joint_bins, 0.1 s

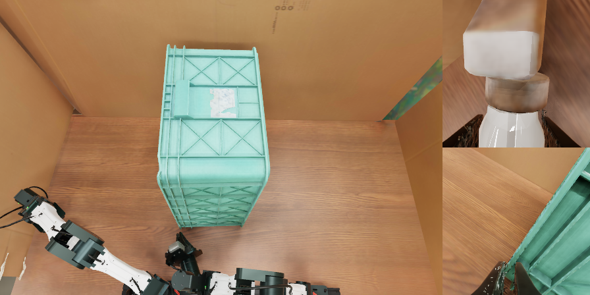R joints 86 119 54 43 60 -2, 183 191 105, 90 39 -19, 43 -83 35, 3. L joints 59 136 112 -48 -16 9, 233 730 42, -8 39 -92, 78 -55 -30, 43. Camera 19 12 1178, 44 3 -90, 3 -100 -2

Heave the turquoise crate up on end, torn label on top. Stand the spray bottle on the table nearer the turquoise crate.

128 128 128 128 128 128 6 128 122 121 135 129 129 0
